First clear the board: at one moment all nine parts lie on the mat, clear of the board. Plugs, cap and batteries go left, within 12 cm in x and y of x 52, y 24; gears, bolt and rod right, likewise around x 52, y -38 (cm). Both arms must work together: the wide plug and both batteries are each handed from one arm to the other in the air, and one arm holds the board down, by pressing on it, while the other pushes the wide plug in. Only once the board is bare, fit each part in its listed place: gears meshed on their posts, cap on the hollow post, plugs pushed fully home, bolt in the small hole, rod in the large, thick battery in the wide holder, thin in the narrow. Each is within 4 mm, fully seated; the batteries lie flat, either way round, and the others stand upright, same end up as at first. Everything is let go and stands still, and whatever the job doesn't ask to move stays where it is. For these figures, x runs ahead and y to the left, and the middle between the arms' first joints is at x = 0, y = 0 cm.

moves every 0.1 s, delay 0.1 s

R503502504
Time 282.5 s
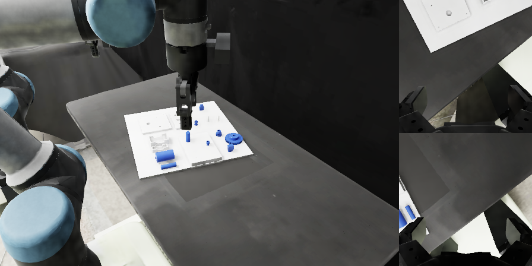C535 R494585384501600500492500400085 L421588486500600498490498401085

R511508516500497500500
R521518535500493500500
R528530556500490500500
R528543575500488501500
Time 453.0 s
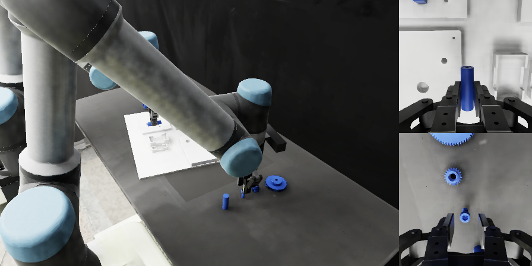C535 R530653402500600499532500405027 L461650470501600500531500405014

L513508443
L504505474
L500503494
L499502500
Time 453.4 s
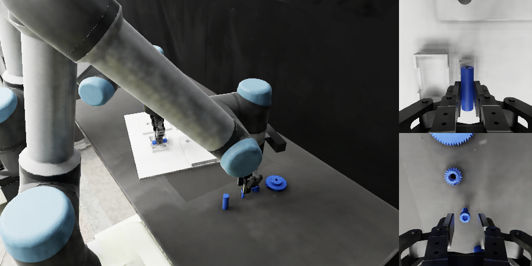C535 R530653402500600499532500405027 L465652456501600500531500405014

L499502500
L499502500
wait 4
L500501500
L500502500
L500503500
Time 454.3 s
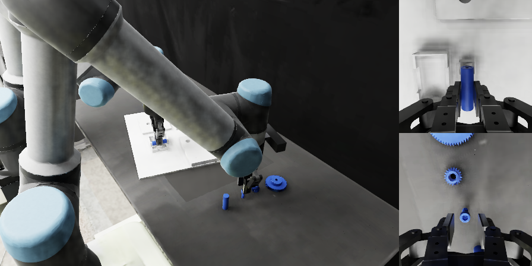C535 R530653402500600499532500405027 L465653456500600500531500405014

L499503500
L499502500
L499502500
L500502500
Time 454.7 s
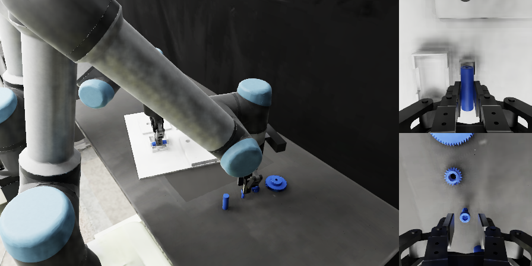C535 R530653402500600499532500405027 L464653456500600500531500405014

L500503500
L500503500
L500503500
L500502500
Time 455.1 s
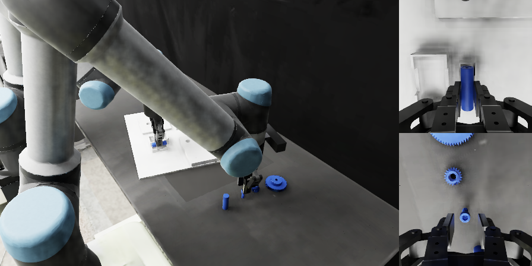C535 R530653402500600499532500405027 L464654456500600500531500405014

L500502500
L500502500
L500502500
L500502500
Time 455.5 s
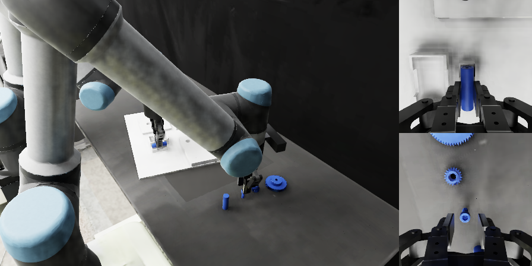C535 R530653402500600499532500405027 L464655456500600500531500405014

hold
L499501500
L499501500
L500501500
L501501500
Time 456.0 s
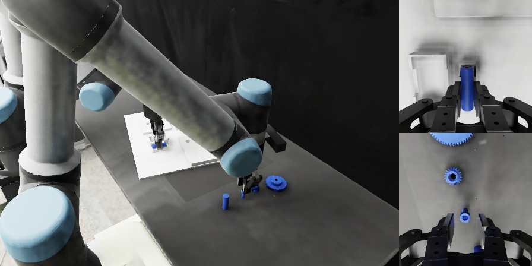C535 R530653402500600499532500405027 L464656456500600500531500405014

L500501500
L500501500
L500501500
hold
L500501500
L500501500
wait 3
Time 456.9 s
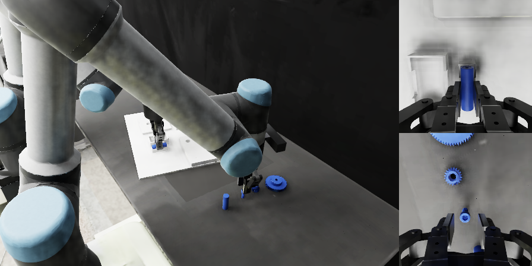C535 R530653402500600499532500405027 L464656456500600500531500405014

hold
L500501500500500500514
L500501500500500500509
L500500500500500500509
hold
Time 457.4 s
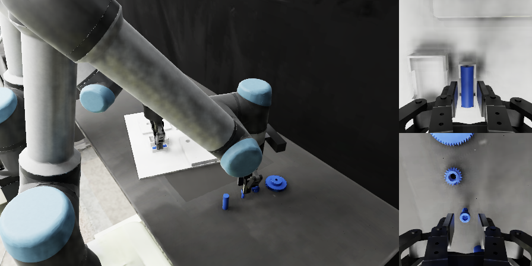C535 R530653402500600499532500405027 L464656456500600500531500405023

L500497500
L500495500
L500491500
L501489500
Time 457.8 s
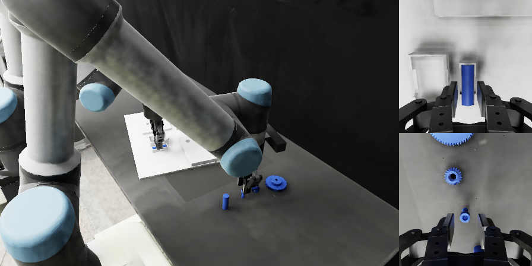C535 R530653402500600499532500405027 L464655456500600500531500405023

L499479509500500499524
L497470519500500499524
L498476517500500499522
L500488508500500500509
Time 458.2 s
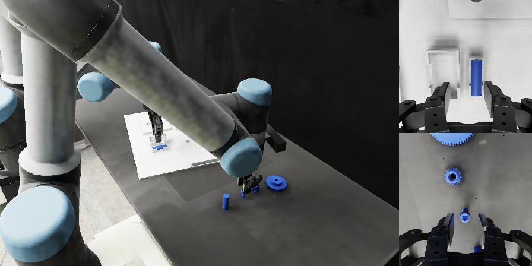C535 R530653402500600499532500405027 L463647460500600500531500405046

L502498500
L502498500
L502498500
hold
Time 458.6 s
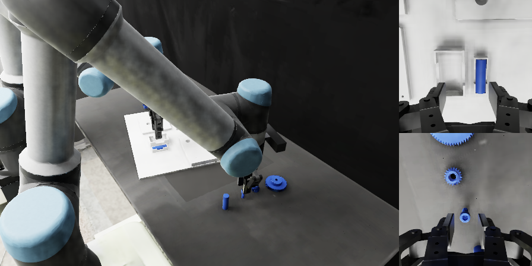C535 R530653402500600499532500405027 L463647460500600500531500405046

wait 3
L501500508
L502501528
L501503557
L497505584
L489506603
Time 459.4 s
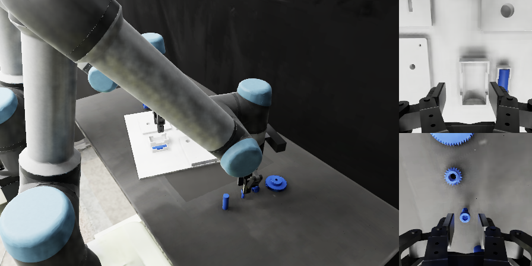C535 R530653402500600499532500405027 L463648482500600500531500405046

L478508612
L468509612
L461509601
L463508581
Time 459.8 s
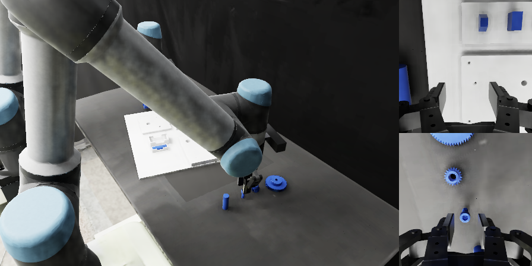C535 R530653402500600499532500405027 L453650517500600500531500405046

L473506551
L487504522
L497502505
hold
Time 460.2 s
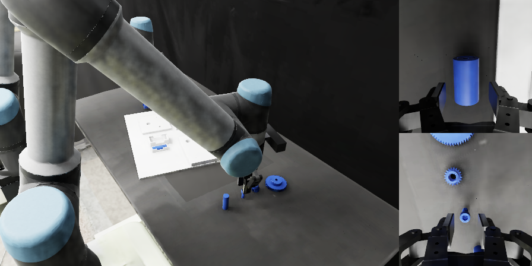C535 R530653402500600499532500405027 L447651530500600500531500405046

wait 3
L500508500
L500521501
L500526500
L499517500
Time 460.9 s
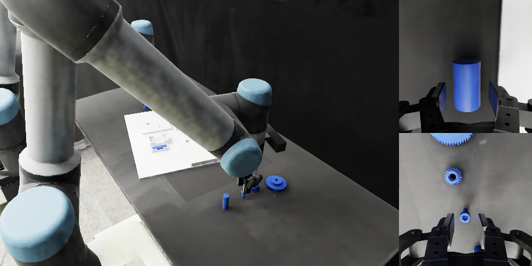C535 R530653402500600499532500405027 L447658530501600500531500405046

L498505499
L498501500
hold
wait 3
L500500500500499500460
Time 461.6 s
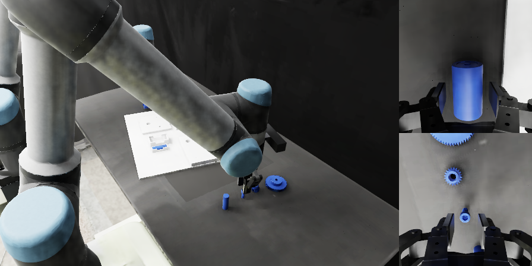C535 R530653402500600499532500405027 L447658530500600500531500405045

L500500500500499500460
L500500500500499500460
L500500500500500500470
L500500500500500500469
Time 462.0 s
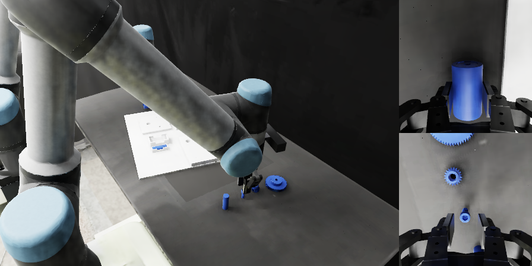C535 R530653402500600499532500405027 L447658530500600500532500405031

L500500500500500500469
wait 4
L500497500
L500495500
L500491500
L501488500
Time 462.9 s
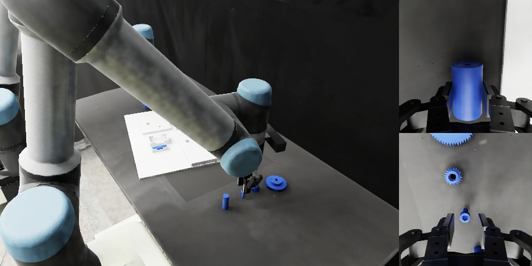C535 R530653402500600499532500405027 L446657530500600500532500405031

L503477491
L506469481500501499490
L506476483
L503490492
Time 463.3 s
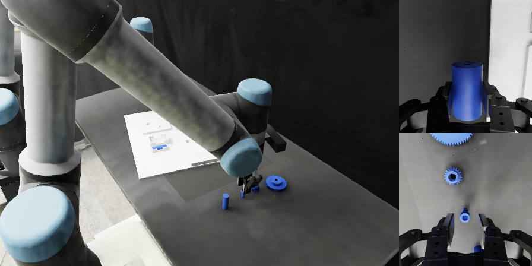C535 R530653402500600499532500405027 L448649526501600500531500405031

hold
hold
L505500492
L516500470
L528501440
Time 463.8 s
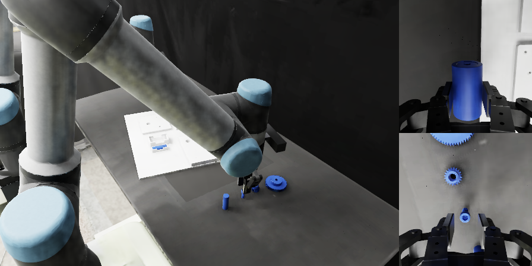C535 R530653402500600499532500405027 L449649522501600500531500405031

L535501414
L533501399
L525502394
L515502401
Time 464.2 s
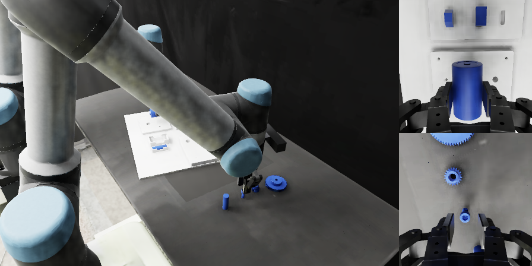C535 R530653402500600499532500405027 L461649488501600500531500405031

L507502420
L502501448
L500500477
L500499494
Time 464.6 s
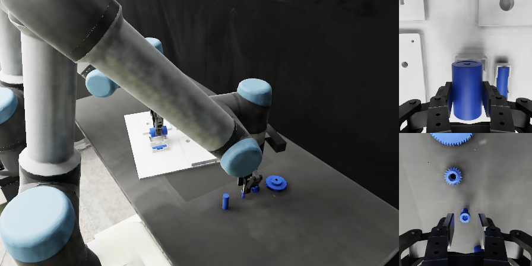C535 R530653402500600499532500405027 L462650466501600500531500405031

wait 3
L500501500
hold
L499503500
L499502500
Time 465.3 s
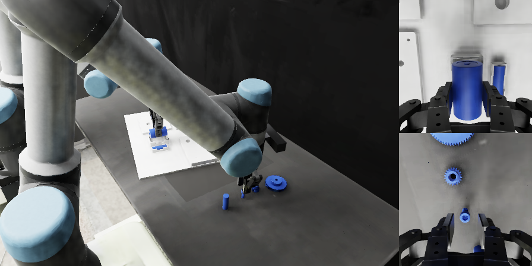C535 R530653402500600499532500405027 L462650466501600500531500405031

L499503500
L500503500
L500503500
L500503500
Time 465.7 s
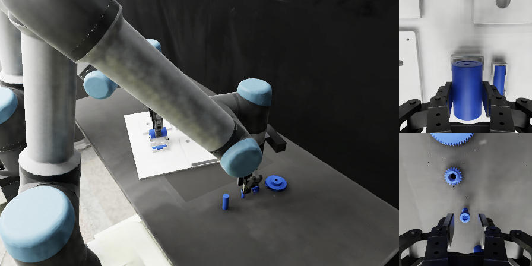C535 R530653402500600499532500405027 L462651466501600500531500405031

L500503500
L500503500
L499503500
L499503500
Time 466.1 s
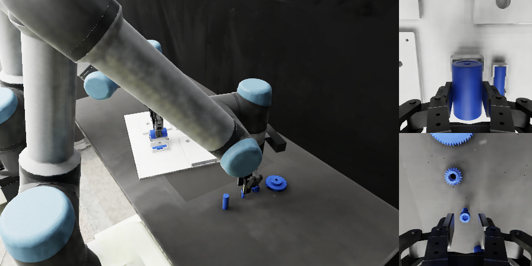C535 R530653402500600499532500405027 L462651466501600500531500405031

L499503500
L500503500
L500503500
L500503500
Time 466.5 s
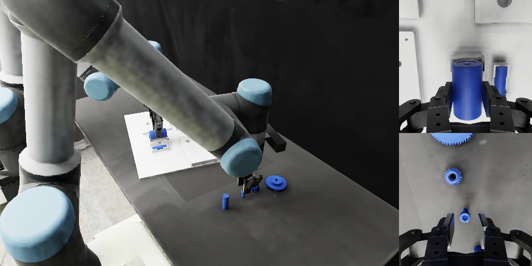C535 R530653402500600499532500405027 L462652466501600500531500405031

L500502500
L500503500
L500503500
L500503500
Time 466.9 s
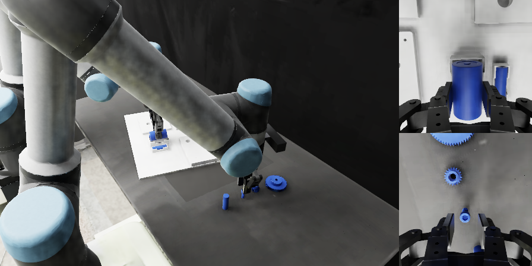C535 R530653402500600499532500405027 L462653466501600500531500405031

L500503500
L500503500
L499503500
L499503500
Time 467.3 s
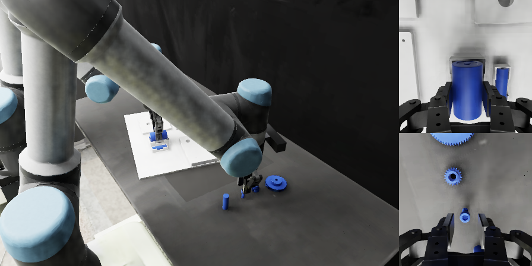C535 R530653402500600499532500405027 L462654466501600500531500405031

L500503500
L500503500
L500503500
L500503500
